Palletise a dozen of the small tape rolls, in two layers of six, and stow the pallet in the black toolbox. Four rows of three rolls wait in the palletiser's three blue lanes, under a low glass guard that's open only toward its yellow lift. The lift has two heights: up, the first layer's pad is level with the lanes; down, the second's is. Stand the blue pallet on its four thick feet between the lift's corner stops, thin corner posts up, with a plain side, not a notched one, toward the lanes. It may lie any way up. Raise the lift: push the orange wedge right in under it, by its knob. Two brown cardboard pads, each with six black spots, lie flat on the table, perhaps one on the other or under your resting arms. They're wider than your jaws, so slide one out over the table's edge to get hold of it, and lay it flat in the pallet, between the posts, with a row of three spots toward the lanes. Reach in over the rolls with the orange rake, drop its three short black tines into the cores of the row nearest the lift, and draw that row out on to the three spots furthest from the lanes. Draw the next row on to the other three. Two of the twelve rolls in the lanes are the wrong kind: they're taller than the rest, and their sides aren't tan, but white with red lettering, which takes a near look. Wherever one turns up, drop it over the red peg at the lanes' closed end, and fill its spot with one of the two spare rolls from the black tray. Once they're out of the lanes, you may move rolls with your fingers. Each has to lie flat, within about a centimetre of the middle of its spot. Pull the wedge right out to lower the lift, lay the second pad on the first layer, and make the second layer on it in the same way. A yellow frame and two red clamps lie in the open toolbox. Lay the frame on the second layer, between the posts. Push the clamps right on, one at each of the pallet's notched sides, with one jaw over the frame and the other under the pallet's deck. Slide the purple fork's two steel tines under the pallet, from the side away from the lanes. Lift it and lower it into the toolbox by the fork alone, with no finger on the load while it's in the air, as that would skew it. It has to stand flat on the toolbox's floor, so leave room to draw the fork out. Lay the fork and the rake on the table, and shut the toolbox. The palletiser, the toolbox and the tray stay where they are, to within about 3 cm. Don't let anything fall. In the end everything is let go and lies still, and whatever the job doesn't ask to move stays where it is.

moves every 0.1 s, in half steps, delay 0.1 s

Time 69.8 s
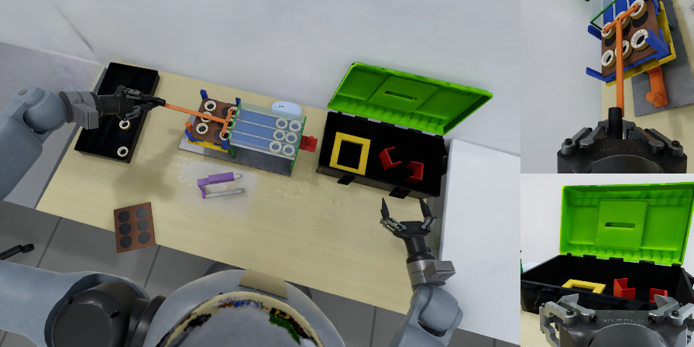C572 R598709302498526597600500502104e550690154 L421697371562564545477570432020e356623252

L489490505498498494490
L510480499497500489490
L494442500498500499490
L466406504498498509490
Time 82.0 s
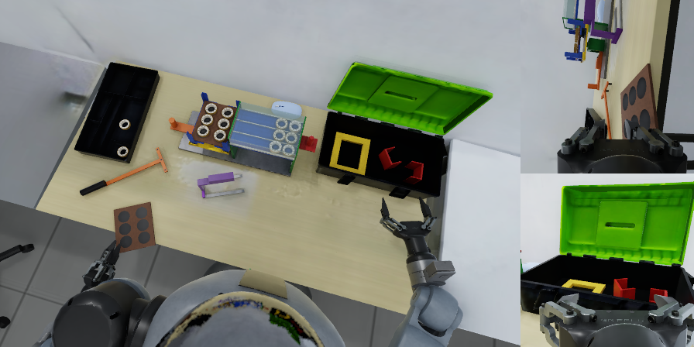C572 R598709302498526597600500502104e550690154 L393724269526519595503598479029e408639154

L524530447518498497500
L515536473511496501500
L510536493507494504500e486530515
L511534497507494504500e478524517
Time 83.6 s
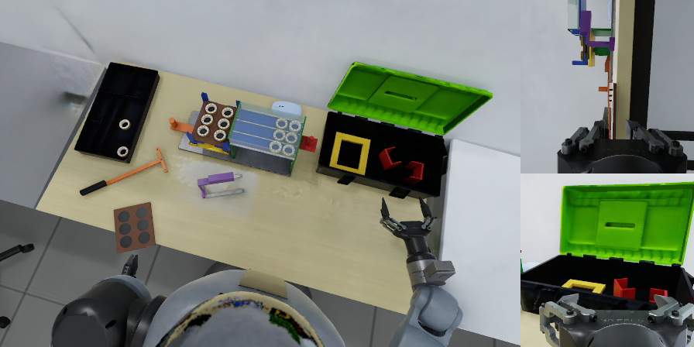C572 R598709302498526597600500502104e550690154 L401737262520500598501600500029e401652162

L499500496
L499500496
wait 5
L501500504501498502496
L500500508
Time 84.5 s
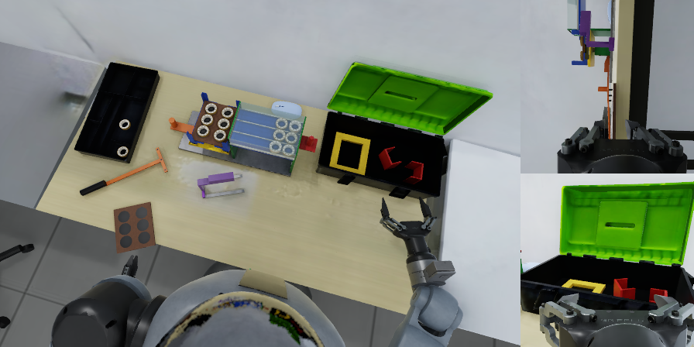C572 R598709302498526597600500502104e550690154 L401737261520500598500600500029e401652162

L504500520
L505498530e483504511
L505496532e479502513
L510498526
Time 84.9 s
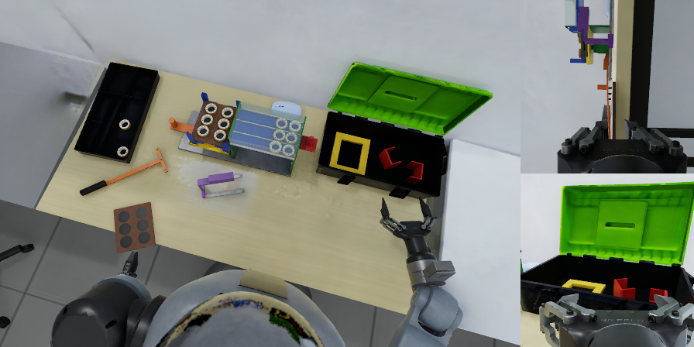C572 R598709302498526597600500502104e550690154 L401737265519501598499600500026e400652163

L508500521
L505498517
L503498516
L503498516
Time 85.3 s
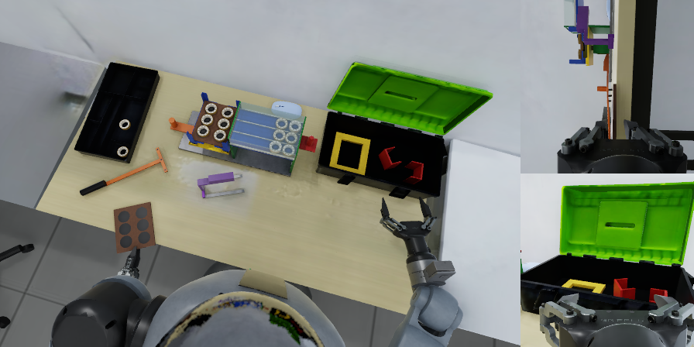C572 R598709302498526597600500502104e550690154 L402738268519501598500600499026e398653164

L503498518e486502510
L503498516e484502511
L505500511
L504500505
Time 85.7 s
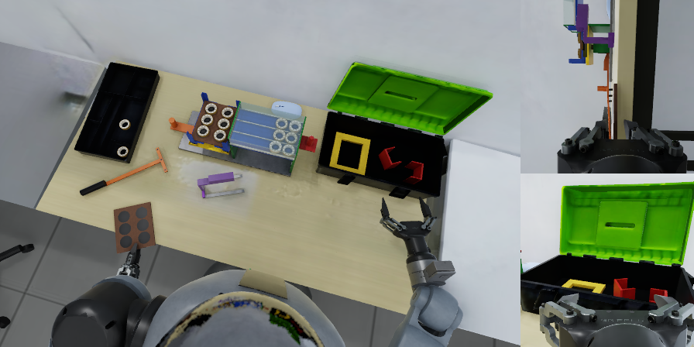C572 R598709302498526597600500502104e550690154 L403737270519500598500600500026e397653165

L501500504
hold
hold
hold
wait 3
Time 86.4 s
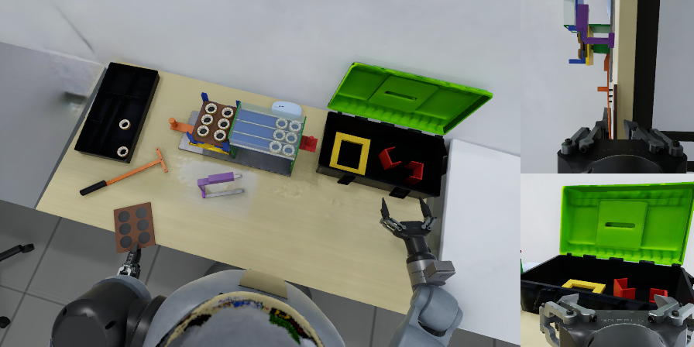C572 R598709302498526597600500502104e550690154 L403737271519500598500600500026e397653165

hold
L500500500500500500475
L500500500500500500475
L500500500500500500485
hold
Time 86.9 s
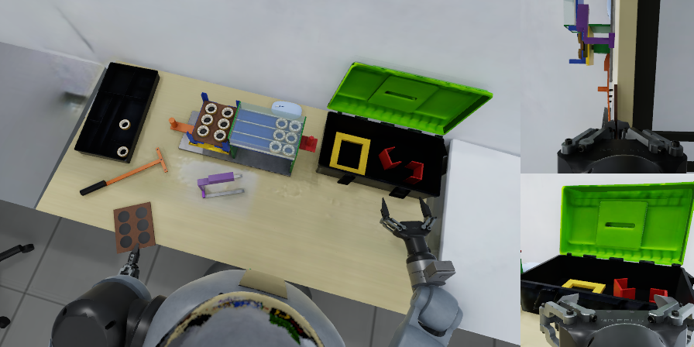C572 R598709302498526597600500502104e550690154 L403737271519500598500600500005e397653165

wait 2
L500478500
L501456502
L510420518500502500497
L521398535502504499497
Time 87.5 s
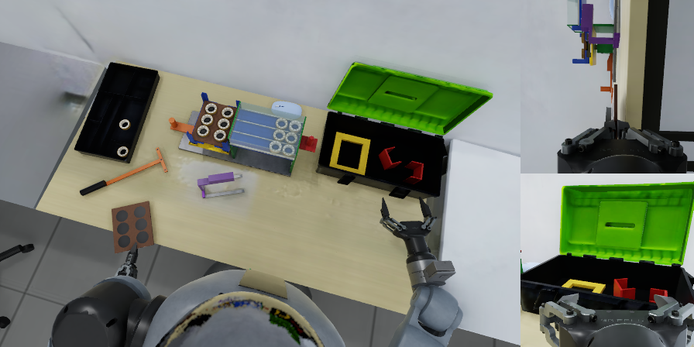C572 R598709302498526597600500502104e550690154 L403732271519501598500600499005e396648164

L531388555504506499497
L538394566502508499497e470434505
L541396569504508499497e470442511
L543398568504508499497
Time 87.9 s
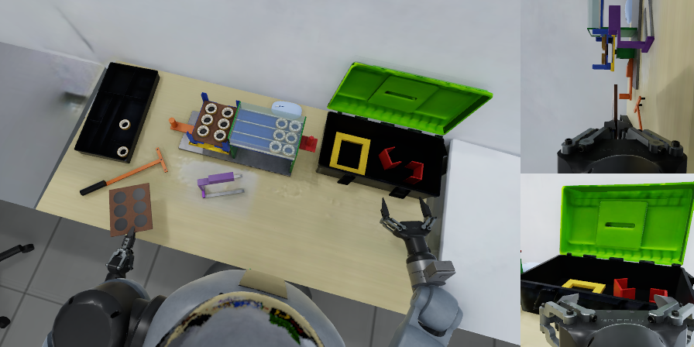C572 R598709302498526597600500502104e550690154 L408712282523502597500600498005e391634162

L547406574502510499497
L551410579502510499497
L548430569504510499497
L544450558504508499497
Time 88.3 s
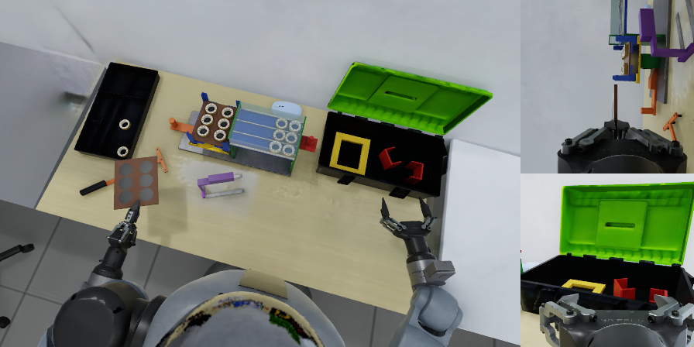C572 R598709302498526597600500502104e550690154 L417696297529502596500600498005e386628165

L537462556502508499497
L527470540504506499497
L529480541504506501497
L536488552500508500497
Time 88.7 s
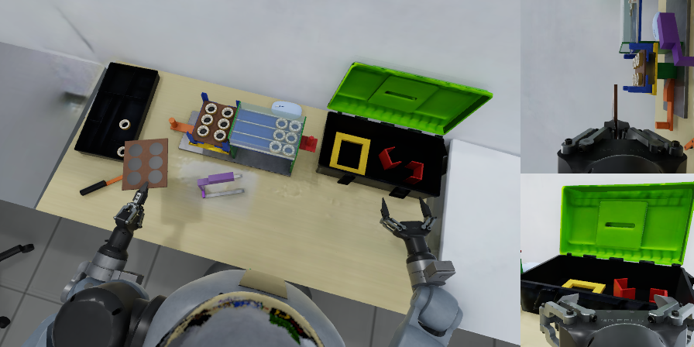C572 R598709302498526597600500502104e550690154 L424690307533501594500600499005e382631170

L545482560502510499497
L530484543504506501497
L531490541502506499497
L538496551499508498497
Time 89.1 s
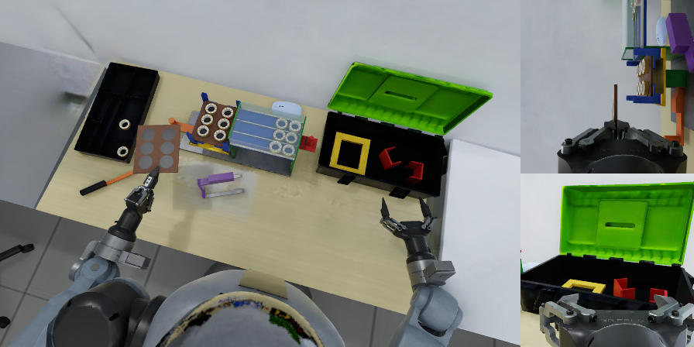C572 R598709302498526597600500502104e550690154 L431689317538501592499600499005e377639177

L544490558502510499497
L530494539502508499497
L532496538502508499497
L542500548500510500497
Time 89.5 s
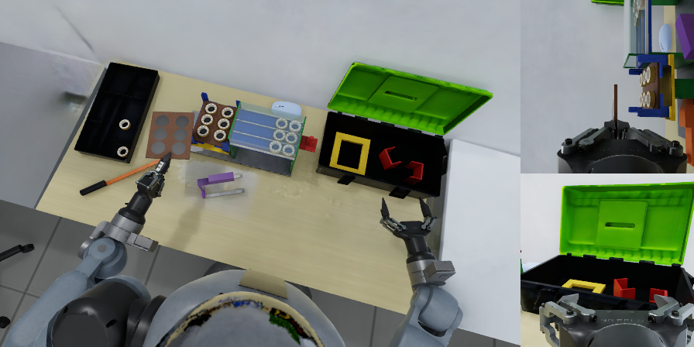C572 R598709302498526597600500502104e550690154 L439688327544501590500600499005e372647186

L548494555502512499497
L532496538502508499497
L535498533502510499496
L547500538500514500497
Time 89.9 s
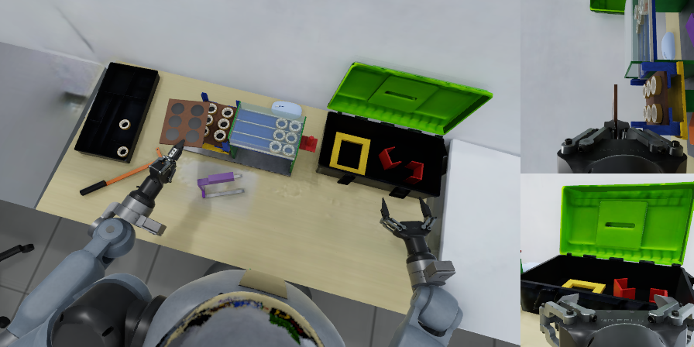C572 R598709302498526597600500502104e550690154 L447688336551501586500600499005e368654197

L550496541502514499497
L539496532502510499497
L527512521500508500497
L521520515500506500497
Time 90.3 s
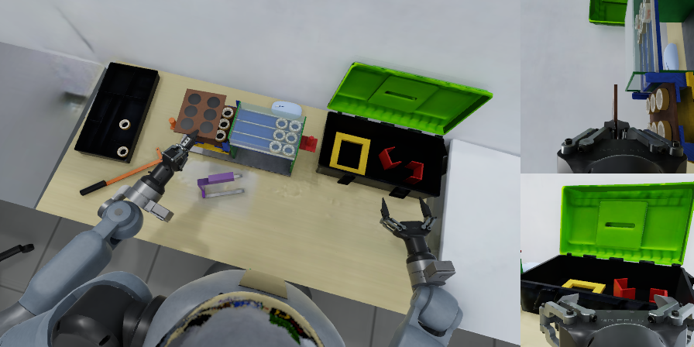C572 R598709302498526597600500502104e550690154 L456688343558500581500600500005e366659209

L516522512500506500497
L513516509
L509512508e509518508
L508510506502502499497
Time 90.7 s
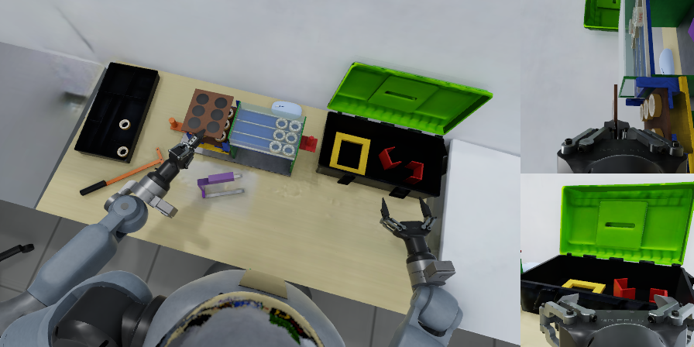C572 R598709302498526597600500502104e550690154 L459692345561501579499600499005e367663213

L506508505
L504508505500502500497
L507506504
L507508504
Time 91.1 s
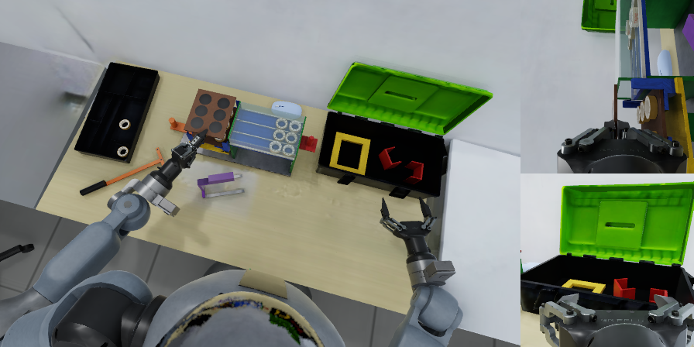C572 R598709302498526597600500502104e550690154 L461694346562501579499600500005e367665215

L505506503500502500496
hold
hold
hold
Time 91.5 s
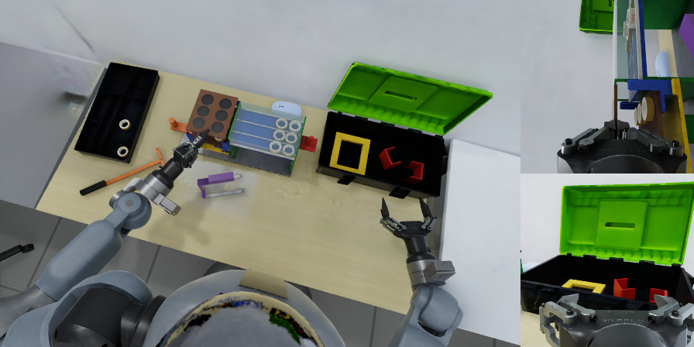C572 R598709302498526597600500502104e550690154 L462696347563501578499600499005e368665216

hold
L500502494496502499497
L500508485488502502497
L502514491492500502497
L504512499
L502516506504500499496
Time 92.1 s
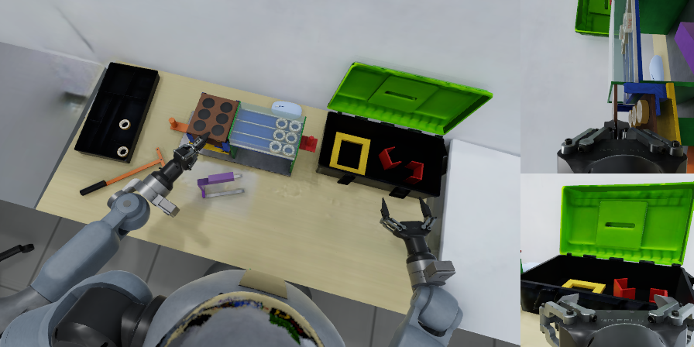C572 R598709302498526597600500502104e550690154 L462698345563505577498600495005e367664216

L500514508506500498497
L499520504508500498496
L498520499508500498497
L498520499504498499496
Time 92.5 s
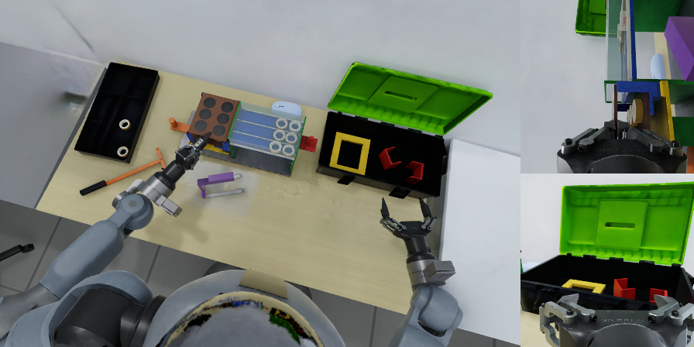C572 R598709302498526597600500502104e550690154 L462700346564500577500600500005e369668217

L498516501
L500512500
L500512500
L499512498
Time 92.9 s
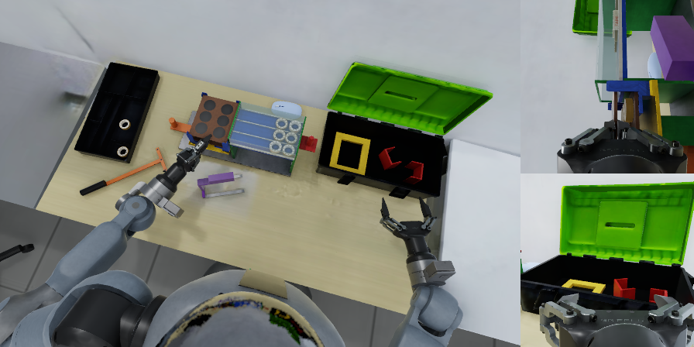C572 R598709302498526597600500502104e550690154 L462703346563499578500600501005e370670216

L498512499
L500510500
L500506500
hold
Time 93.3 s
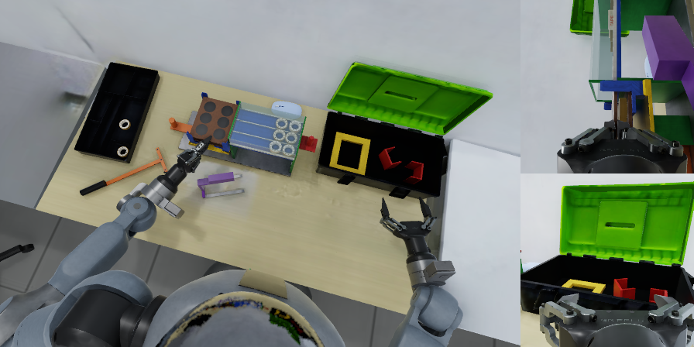C572 R598709302498526597600500502104e550690154 L462706346563499578500600501005e371670217

hold
hold
L502500499500500500514
L502500499500500500508
L500500500500500500506
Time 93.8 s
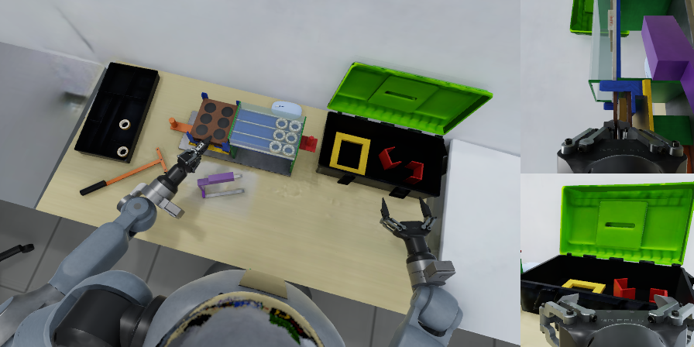C572 R598709302498526597600500502104e550690154 L462706346563499578500600501009e371670216

hold
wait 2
L487500483
L473500466
L454504459491498498500
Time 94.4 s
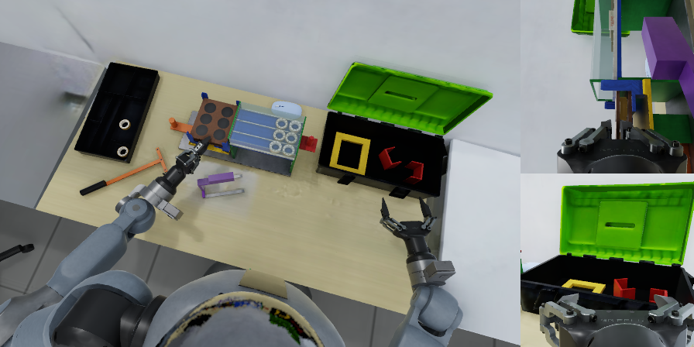C572 R598709302498526597600500502104e550690154 L459706343563499578500600501013e369667214

L443502463485496498500
L439500464483494499500
L437502471478492496500
L434502476474492495500
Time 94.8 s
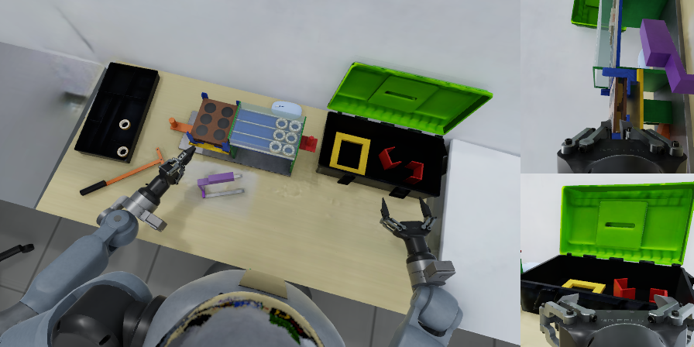C572 R598709302498526597600500502104e550690154 L448706337560506580503599490013e366657207

L444498479477494499500
L446498479477494499500
L439500478474492495500
L442500482478492496500
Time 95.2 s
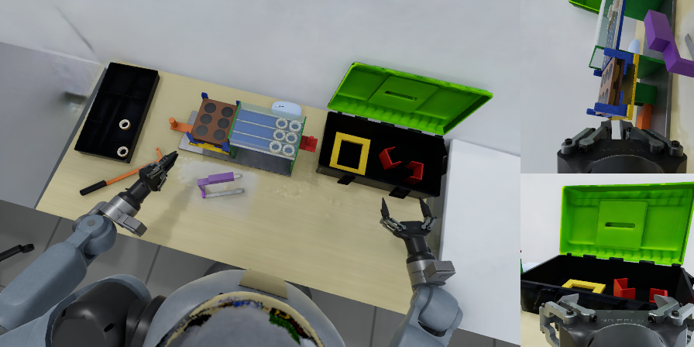C572 R598709302498526597600500502104e550690154 L434706333555520581507596472013e363644201

L442500480479492498500
L435502480474492497500
L442500480476492497500
L440500480476492497500
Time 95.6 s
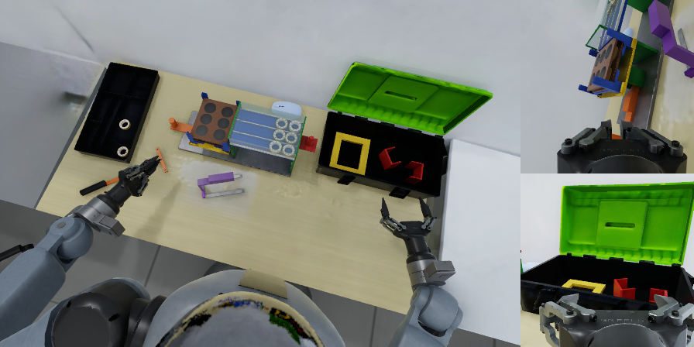C572 R598709302498526597600500502104e550690154 L422707329551533580512589456013e364634195

L437500479474492497500
L439500483479492498500
L438502481478492496500
L431504479474490497500
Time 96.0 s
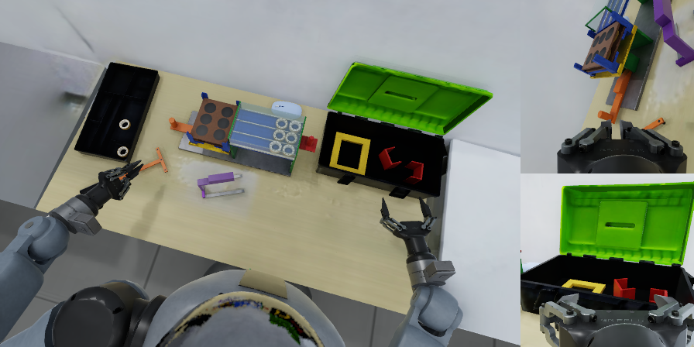C572 R598709302498526597600500502104e550690154 L410707326548545576518579442013e364626192

L436502482477490499500
L436504482477492499500
L430506481474492497500
L435506484477492499500e503496495
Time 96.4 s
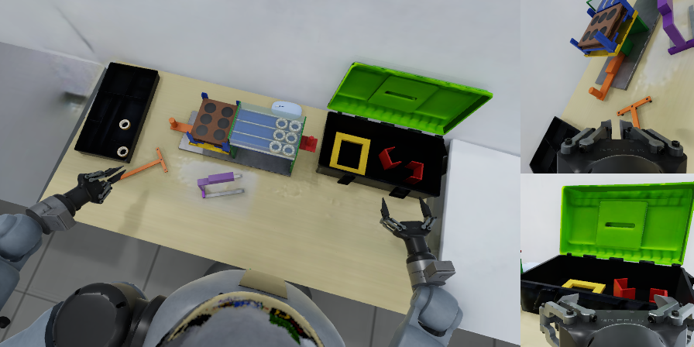C572 R598709302498526597600500502104e550690154 L397707321545557569525567430013e365619191

L439514483477492499500e501508498
L433516485476490497500
L433520487476490497500
L437530485476490497500e491510517
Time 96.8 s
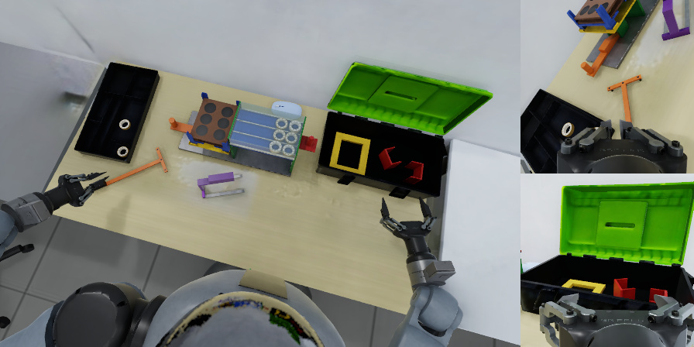C572 R598709302498526597600500502104e550690154 L384710318543567561531552421013e364618192

L437538483477492499500e491520517
L440536489480492497500
L458526492487494498500
L466526489487494498500
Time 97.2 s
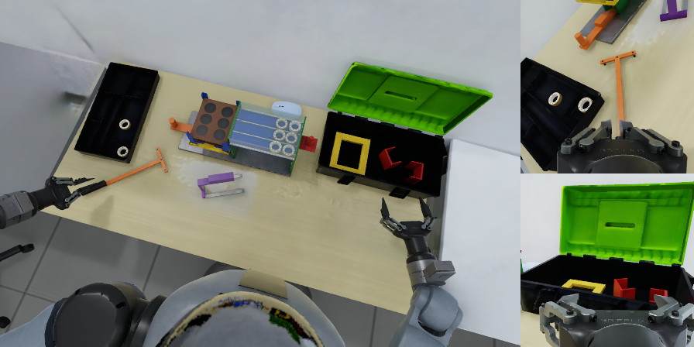C572 R598709302498526597600500502104e550690154 L373716315541575552536539415013e362620197

L469528488487494498500
L470526490489496499500e494514514
L476522490491498498500e495516512
L482516497494498500500
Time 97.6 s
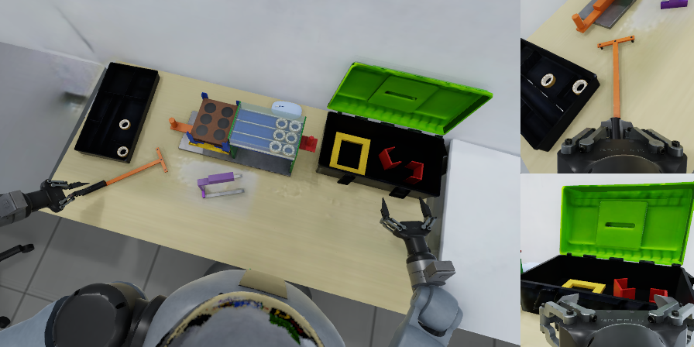C572 R598709302498526597600500502104e550690154 L367721312541578547539532414013e360620200

L487514498494498500500
L489512497494498500500
L491510497
L493508496496498499500
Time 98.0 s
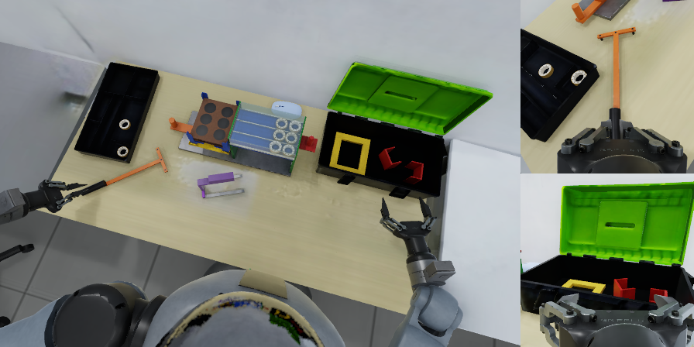C572 R598709302498526597600500502104e550690154 L364724312540580545541529413013e359621202

L493510496
L491510498496500499500
L495506497
hold
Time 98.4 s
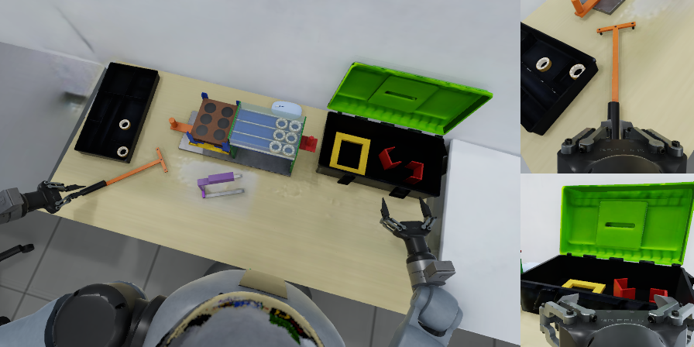C572 R598709302498526597600500502104e550690154 L362726311540581543541526413013e359621204

hold
hold
hold
L500500500500500500522
L500500500500500500522
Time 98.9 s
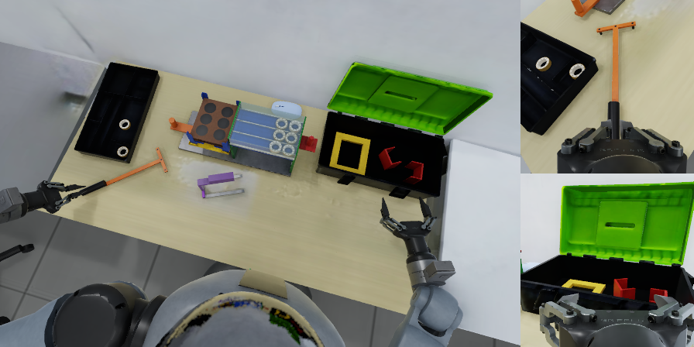C572 R598709302498526597600500502104e550690154 L362726311540581543541526413016e359621204

L500500500500500500515
hold
hold
hold
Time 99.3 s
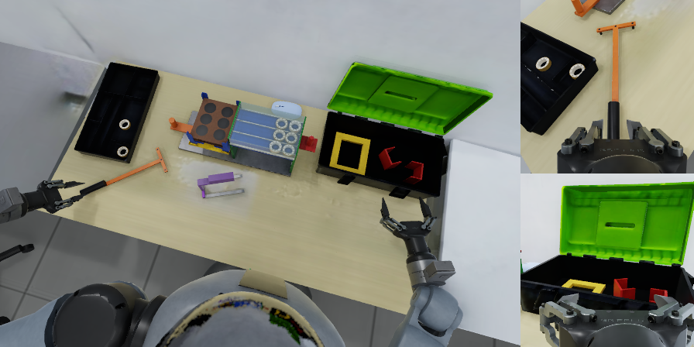C572 R598709302498526597600500502104e550690154 L362726311540581543541526413034e359621205

hold
L507512508
L513524517
L516528518
L513526515
L510522512
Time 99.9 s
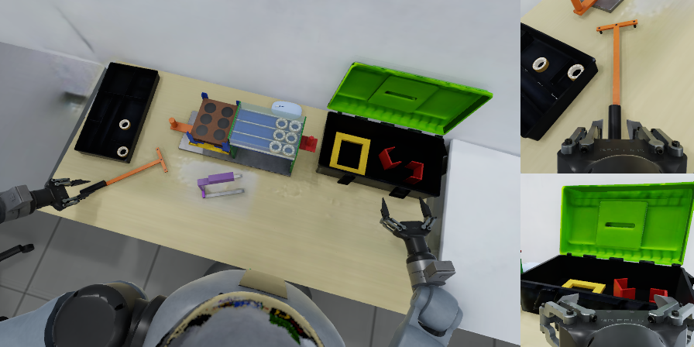C572 R598709302498526597600500502104e550690154 L365730314540581543541526413034e358622208

L509518510
L507516508
L504512507
L504510505
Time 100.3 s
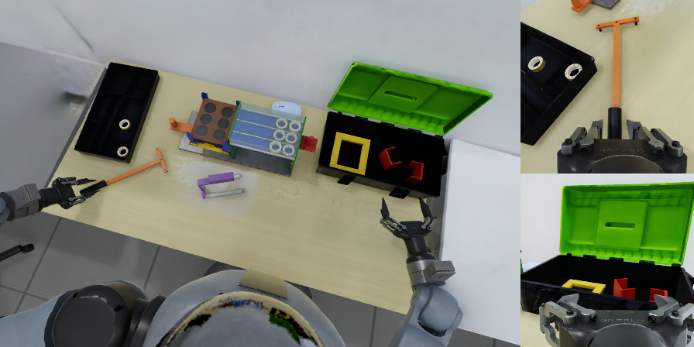C572 R598709302498526597600500502104e550690154 L366733316540581543541526413034e357623210

L504510505
L504512507
L504510507
L501506504
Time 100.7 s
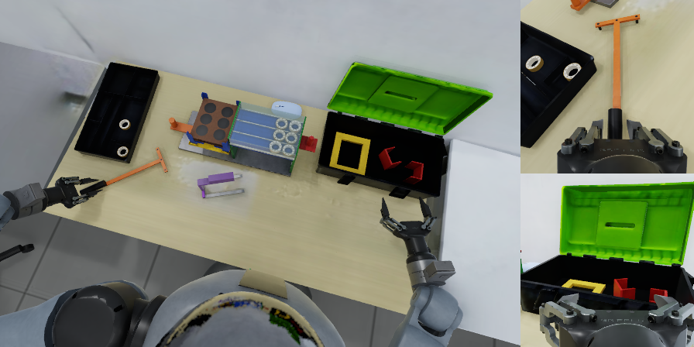C572 R598709302498526597600500502104e550690154 L367735317540581543541526413034e356624212

hold
hold
hold
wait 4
L500500500500500500467
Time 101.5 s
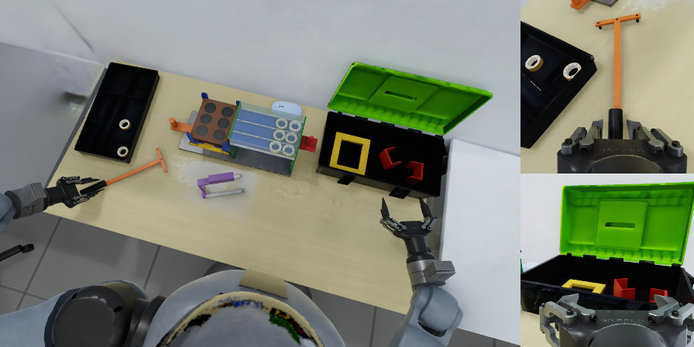C572 R598709302498526597600500502104e550690154 L367736317540581543541526413034e356624212

L500500500500500500467
L500500500500500500478
L500500500500500500480
L500500500500500500480
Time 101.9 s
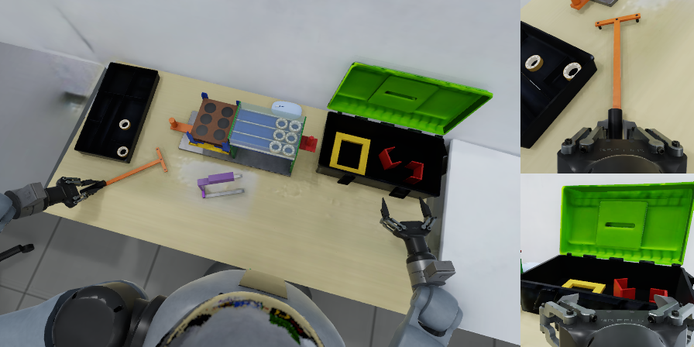C572 R598709302498526597600500502104e550690154 L367736317540581543541526413021e356624212

L500500500500500500480
L503454511500504500490
L506410521
L516404560502512501490
L527426582501520502490
L530430600502522501490
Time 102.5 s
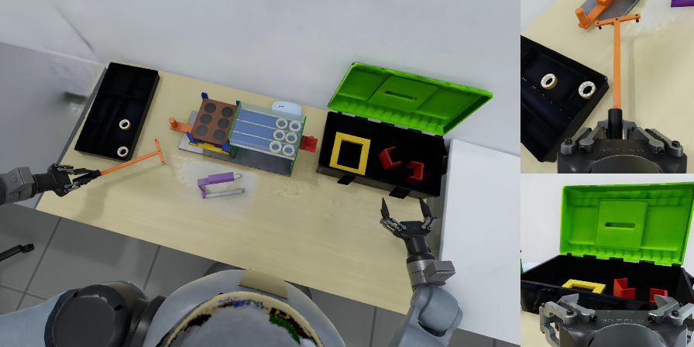C572 R598709302498526597600500502104e550690154 L370721325543582539535525410021e356623215

L523434598502520501490
L521434598501518502490
L522434600501518502490
L520432601502520501490
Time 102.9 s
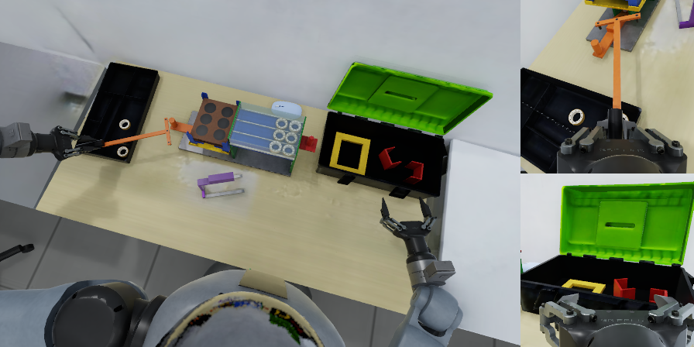C572 R598709302498526597600500502104e550690154 L376708344547582532520525405021e354623234

L519434599502520499490
L522434600502518501490
L523434598501520502490
L529444577501518502490
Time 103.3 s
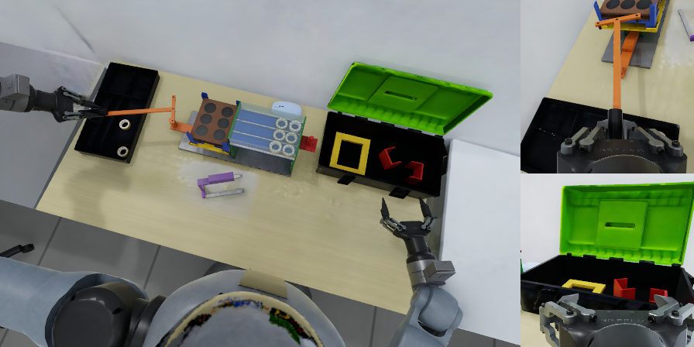C572 R598709302498526597600500502104e550690154 L382695364551583524504525403021e357622257

L531454562502514501490
L533462547502516499490
L525472534502512499490
L535484512500510500490
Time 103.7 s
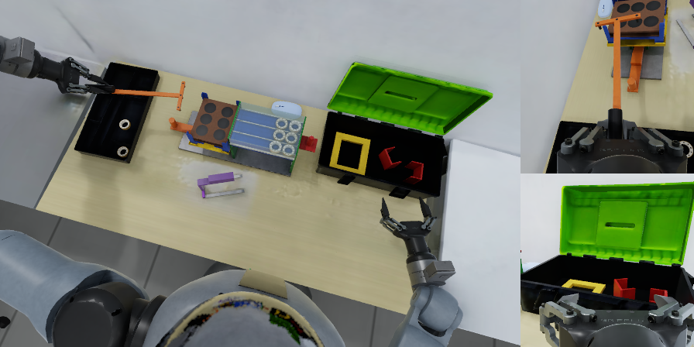C572 R598709302498526597600500502104e550690154 L390687376553583518492526404021e363619273

L554488499500514500490e508482514
L577486498501520502490e511478517
L549490498501514502490
L547504490500510500490
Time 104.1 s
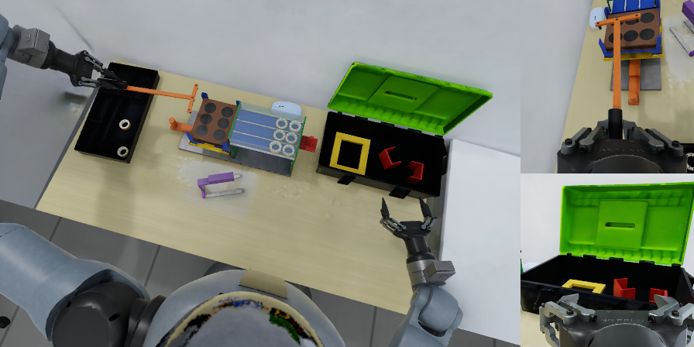C572 R598709302498526597600500502104e550690154 L400684377554584512482526405021e366617277

L557516483500510500490
L569516479500512500490
L549514481498508501490
L533522486
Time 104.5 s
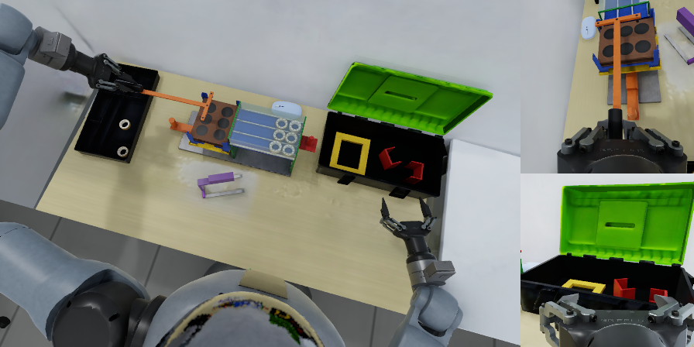C572 R598709302498526597600500502104e550690154 L412686374554584509475526407021e366617277

L526528490
L523530487
L520524490e499490496
L516518491e499490498
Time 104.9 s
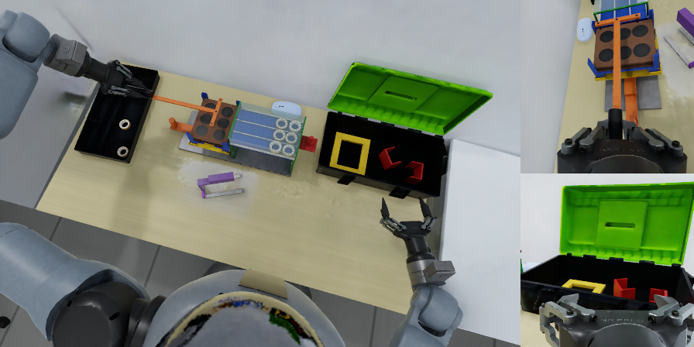C572 R598709302498526597600500502104e550690154 L416691372554584508475525407021e366617277

L515510495
L514508498
L511510495
L509510495
